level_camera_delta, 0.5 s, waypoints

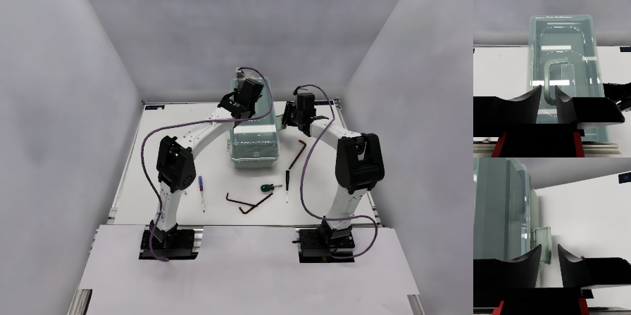R 222 725 638, -13 57 81, 98 21 1, 34. L 18 623 620, 0 49 87, 100 -1 0, 29. Camera 854, -2 86 51, 100 2 0

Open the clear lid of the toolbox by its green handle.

R499511494497498499466 L497507501501497500471
